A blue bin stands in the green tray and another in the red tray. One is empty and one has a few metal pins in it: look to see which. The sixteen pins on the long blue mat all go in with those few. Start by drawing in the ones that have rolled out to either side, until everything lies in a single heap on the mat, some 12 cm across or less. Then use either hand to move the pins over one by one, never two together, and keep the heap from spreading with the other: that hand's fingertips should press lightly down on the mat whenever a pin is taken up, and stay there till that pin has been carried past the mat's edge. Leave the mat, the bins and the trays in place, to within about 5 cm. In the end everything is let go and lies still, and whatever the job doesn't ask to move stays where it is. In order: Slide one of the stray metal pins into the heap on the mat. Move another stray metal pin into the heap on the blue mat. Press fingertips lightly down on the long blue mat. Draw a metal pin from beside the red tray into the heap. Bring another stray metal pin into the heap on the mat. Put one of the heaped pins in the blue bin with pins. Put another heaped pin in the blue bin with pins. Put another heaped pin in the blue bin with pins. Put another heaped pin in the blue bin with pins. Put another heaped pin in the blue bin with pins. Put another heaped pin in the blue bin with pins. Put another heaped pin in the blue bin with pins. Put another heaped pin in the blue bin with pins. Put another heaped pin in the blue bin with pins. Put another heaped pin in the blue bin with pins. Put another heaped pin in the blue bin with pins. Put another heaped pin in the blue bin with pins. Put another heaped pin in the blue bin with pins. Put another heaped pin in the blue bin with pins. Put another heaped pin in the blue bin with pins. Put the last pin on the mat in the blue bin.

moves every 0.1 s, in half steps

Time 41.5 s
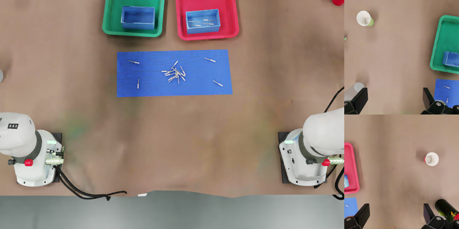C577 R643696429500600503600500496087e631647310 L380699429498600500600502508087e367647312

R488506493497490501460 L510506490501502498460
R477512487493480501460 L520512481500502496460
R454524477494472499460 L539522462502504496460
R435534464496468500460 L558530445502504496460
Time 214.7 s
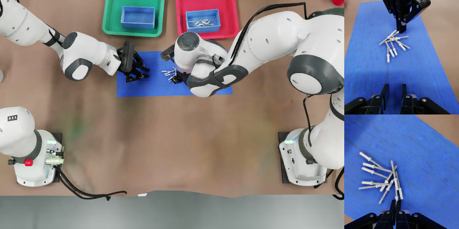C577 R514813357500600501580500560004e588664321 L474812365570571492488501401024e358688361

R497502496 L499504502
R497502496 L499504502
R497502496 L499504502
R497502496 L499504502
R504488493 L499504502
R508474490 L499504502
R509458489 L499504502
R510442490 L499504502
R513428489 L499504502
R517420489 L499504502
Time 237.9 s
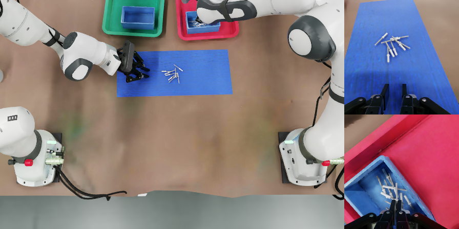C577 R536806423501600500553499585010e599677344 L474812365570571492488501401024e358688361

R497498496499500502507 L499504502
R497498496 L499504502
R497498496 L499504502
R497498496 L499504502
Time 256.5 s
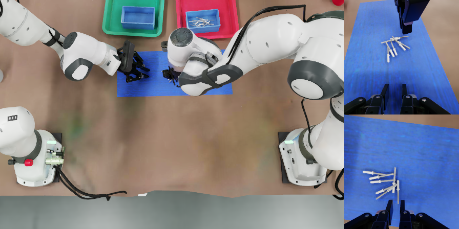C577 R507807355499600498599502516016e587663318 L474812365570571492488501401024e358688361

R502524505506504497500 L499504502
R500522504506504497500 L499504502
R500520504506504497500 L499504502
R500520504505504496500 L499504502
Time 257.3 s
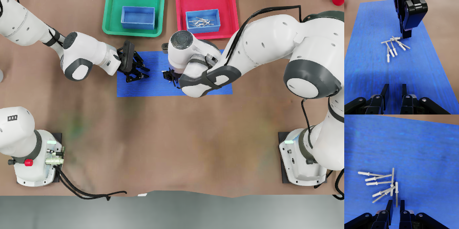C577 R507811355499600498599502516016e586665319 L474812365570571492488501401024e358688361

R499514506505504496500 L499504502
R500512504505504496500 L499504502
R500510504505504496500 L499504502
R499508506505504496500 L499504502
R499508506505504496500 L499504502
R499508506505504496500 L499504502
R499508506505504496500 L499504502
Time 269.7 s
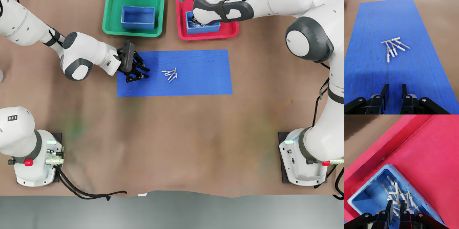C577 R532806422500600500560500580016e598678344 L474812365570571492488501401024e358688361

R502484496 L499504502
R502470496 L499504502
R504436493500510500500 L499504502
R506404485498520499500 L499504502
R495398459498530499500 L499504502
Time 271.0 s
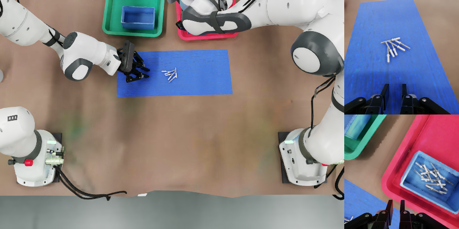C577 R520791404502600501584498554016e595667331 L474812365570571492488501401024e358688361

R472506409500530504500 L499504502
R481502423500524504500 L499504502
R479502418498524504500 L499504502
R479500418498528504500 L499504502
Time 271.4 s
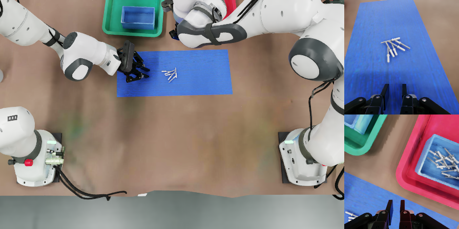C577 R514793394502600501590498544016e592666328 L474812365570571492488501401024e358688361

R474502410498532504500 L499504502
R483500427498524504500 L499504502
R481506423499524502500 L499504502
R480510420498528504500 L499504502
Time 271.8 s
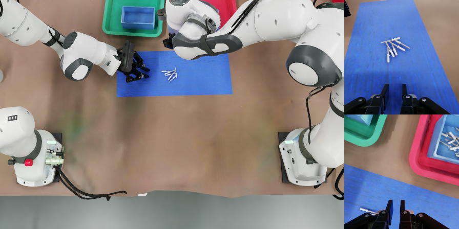C577 R508795384502600501595498532016e590666325 L474812365570571492488501401024e358688361

R475516413498532504500 L499504502
R481534423498534504500 L499504502
R491548442498534504500 L499504502
R501556462498532504500 L499504502
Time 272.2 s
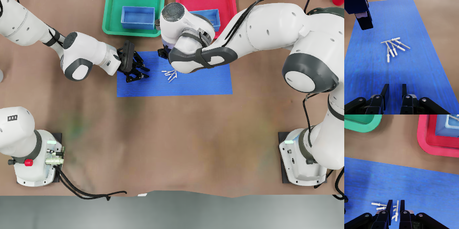C577 R503799374502600501599498517016e586667322 L474812365570571492488501401024e358688361

R505550478498526504500 L499504502
R506546485498518504500 L499504502
R507538488498512504500 L499504502
R507532488498508504500 L499504502
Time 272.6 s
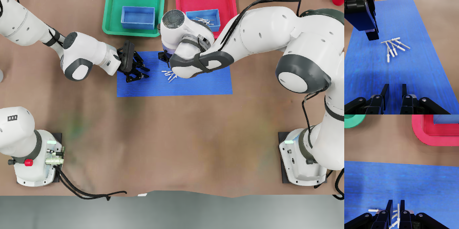C577 R503806373501600501600498508016e584669323 L474812365570571492488501401024e358688361

R507526488496504503500 L499504502
R506522489 L499504502
R504518489 L499504502
R503516490 L499504502
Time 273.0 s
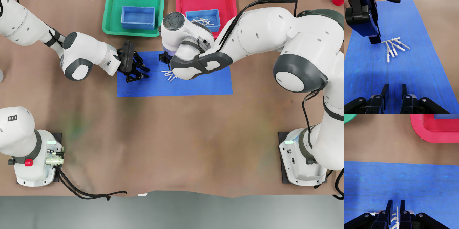C577 R504809373502600501600498507016e583670324 L474812365570571492488501401024e358688361

R502514492 L499504502
R502514492 L499504502
R502512492 L499504502
R500512491 L499504502
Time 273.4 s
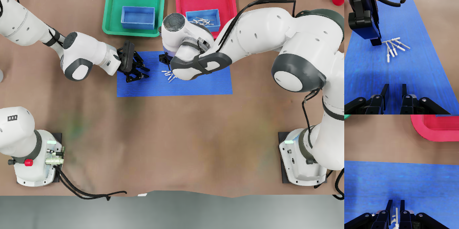C577 R504811373502600500600498507016e582671324 L474812365570571492488501401024e358688361

R500510491 L499504502
R499510493 L499504502
R501508494 L499504502
R501506494 L499504502
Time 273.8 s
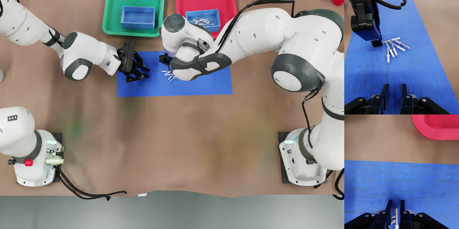C577 R504812373502600500600498507016e582672325 L474812365570571492488501401024e358688361

R501504494 L499504502
R501504494 L499504502
R499504493 L499504502
R501502494 L499504502
R502502492 L499504502
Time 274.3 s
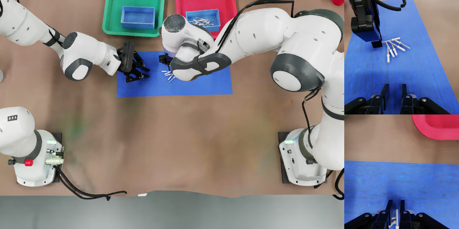C577 R504812373501600500600499507016e582672325 L474812365570571492488501401024e358688361

R502500492 L499504502
R502500492 L499504502
R502500492 L499504502
R504500493 L499504502
R503500495 L499504502
R505500496 L499504502
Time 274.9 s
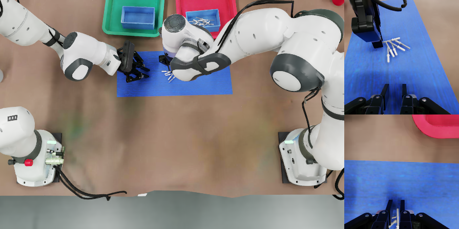C577 R503812372501600500600499506016e582672325 L474812365570571492488501401024e358688361

R505500496 L499504502
R505500496 L499504502
R505502496 L499504502
R505506496 L499504502
R504504497500500500484 L499504502
R504504497500500500484 L499504502
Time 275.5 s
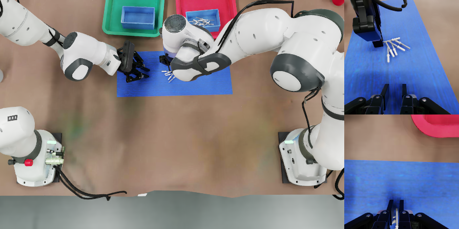C577 R504813372501600500600499506008e582672325 L474812365570571492488501401024e358688361

R501504498500500500487 L499504502
R500502496 L499504502
R500502496 L499504502
R500502496 L499504502
R500502496 L499504502
R502502496 L499504502
R502502496 L499504502
R502502496 L499504502
R506488494 L499504502
R509474491 L499504502
R509456491 L499504502
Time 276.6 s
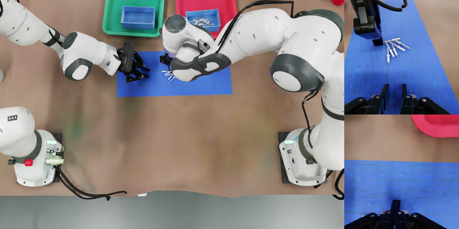C577 R504812372500600500600500506002e582671324 L474812365570571492488501401024e358688361

R511438492 L499504502
R515408497500516500498 L499504502
R523388499498532499498 L499504502
R541396521499544497498 L499504502
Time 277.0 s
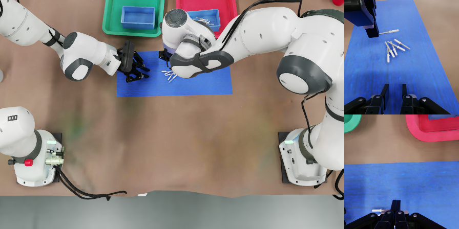C577 R503803374498600500600502497002e585668322 L474812365570571492488501401024e358688361

R560412540497548496498 L499504502
R559440537498538495498 L499504502
R563462547497538496498 L499504502
R565476552497542496498 L499504502
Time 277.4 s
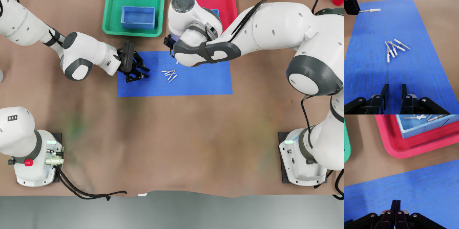C577 R509795381499600501597502477002e589663320 L474812365570571492488501401024e358688361

R556482543497536496498 L499504502
R560480549497538496498 L499504502
R561476554496542498498 L499504502
R551476544496536498498 L499504502
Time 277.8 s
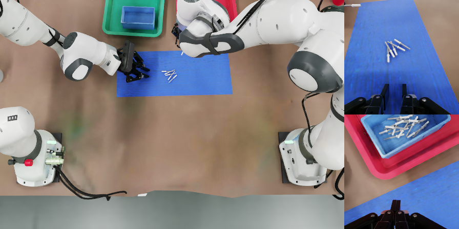C577 R516794390499600502591502458002e590663321 L474812365570571492488501401024e358688361

R553474552496538498498 L499504502
R555474558495540497498 L499504502
R545474550495534497498 L499504502
R549474557496538498498 L499504502
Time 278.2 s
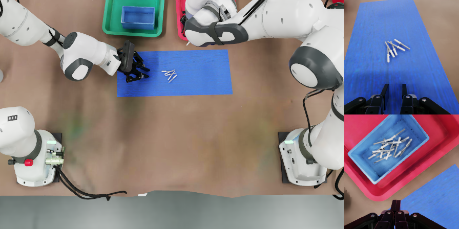C577 R524792398499600502582501442002e592663323 L474812365570571492488501401024e358688361

R550476562496542498498 L499504502
R542480553496536498498 L499504502
R545484559494538499498 L499504502
R547490565494540499498 L499504502
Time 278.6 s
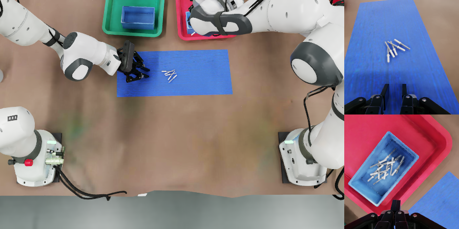C577 R530790407499600502569502428002e594663325 L474812365570571492488501401024e358688361

R538494555494536499498 L499504502
R542504564495538497498 L499504502
R543510567496542498498 L499504502
R534510558496536498498 L499504502
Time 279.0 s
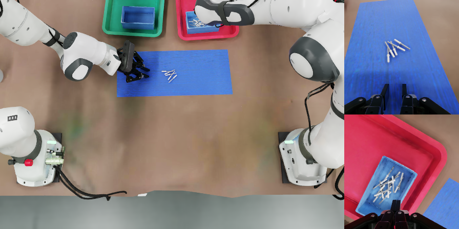C577 R537790415499600502554502416002e594665327 L474812365570571492488501401024e358688361

R529530550494536499498 L499504502
R520544538494534499498 L499504502
R515552531494534499498 L499504502
R509542525496526498498 L499504502
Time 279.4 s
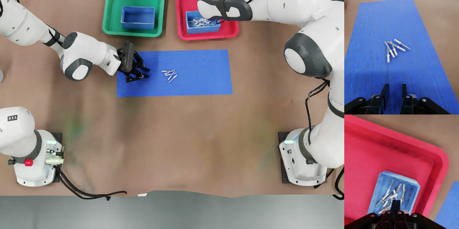C577 R541796420500600500540500408002e593668331 L474812365570571492488501401024e358688361

R502538522498518499498 L499504502
R498532517500512500498 L499504502
R495530513499508502498 L499504502
R495526513499506502498 L499504502
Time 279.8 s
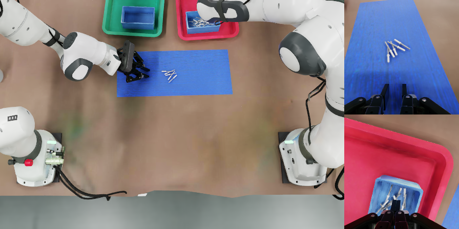C577 R542801421500600500534500406002e592671333 L474812365570571492488501401024e358688361

R495524513 L499504502
R495520513500506500498 L499504502
R496518511 L499504502
R496518511 L499504502
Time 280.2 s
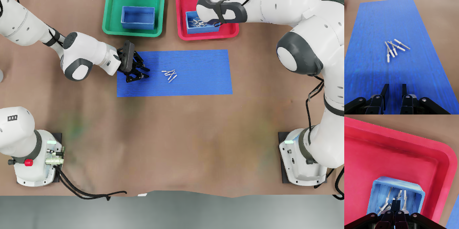C577 R542804421500600500533500406002e591673334 L474812365570571492488501401024e358688361

R496518511 L499504502
R494512511 L499504502
R494508511 L499504502
R494504511 L499504502
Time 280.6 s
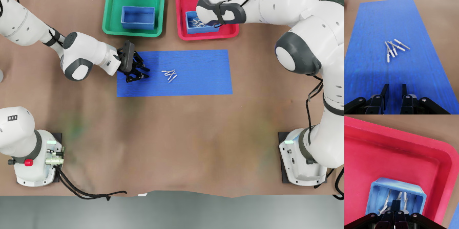C577 R542806421501600500533500405002e590673335 L474812365570571492488501401024e358688361

R494502511 L499504502
R495500509 L499504502
R496500507 L499504502
R497502505 L499504502
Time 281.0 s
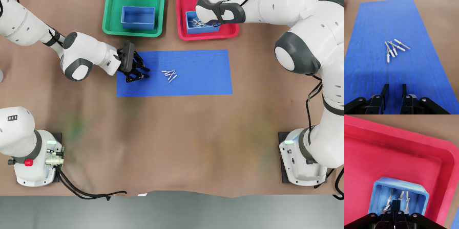C577 R541806422500600501532501405002e590674335 L474812365570571492488501401024e358688361

L499504502
L499504502
L499504502
L499504502
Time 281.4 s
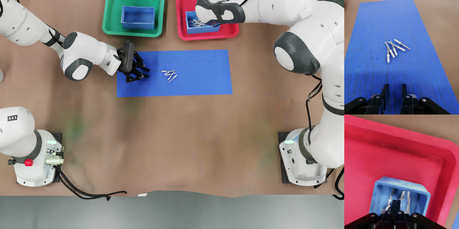C577 R541806422500600501532501405002e590674335 L474812365570571492488501401024e358688361

L499504502
L499504502
L499504502
R500498496 L499504502
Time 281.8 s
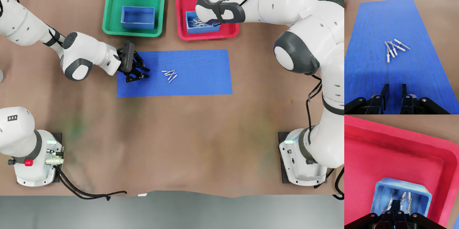C577 R541806423500600501532501405002e590675335 L474812365570571492488501401024e358688361

R500498496 L499504502
R500498496 L499504502
R500498496 L499504502
R500498496497498501518 L499504502
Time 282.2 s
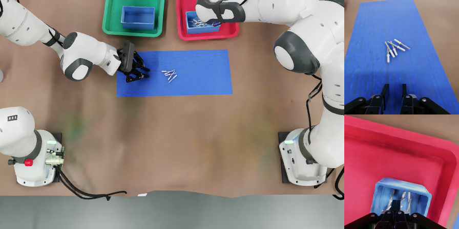C577 R541806423500600501532500405003e590675336 L474812365570571492488501401024e358688361

R500498496497498501518 L499504502
R499498497497498501516 L499504502
R499498497500498500506 L499504502
L499504502
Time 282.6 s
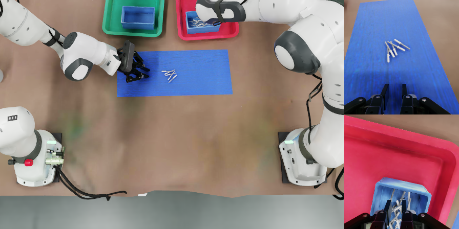C577 R541806423500600500531500405020e590675336 L474812365570571492488501401024e358688361

L499504502
L499504502
L499504502
L499504502
L499504502
L499504502
R504484497 L499504502
R504470497 L499504502
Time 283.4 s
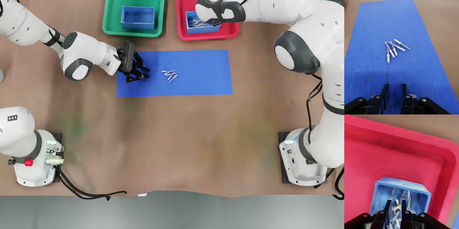C577 R541806423500600500532500405020e591674335 L474812365570571492488501401024e358688361

R504432493500494500500 L499504502
R505398487500490500500 L499504502
R493396464498482499500 L499504502
R481408439499478497500 L499504502
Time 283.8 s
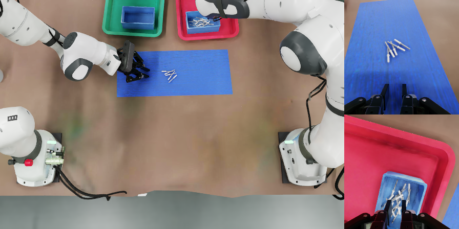C577 R539795422499600500535500406020e592670332 L474812365570571492488501401024e358688361

R474432419499474497500 L499504502
R468464405500474496500 L499504502
R467484399500474496500 L499504502
R468496400500474496500 L499504502
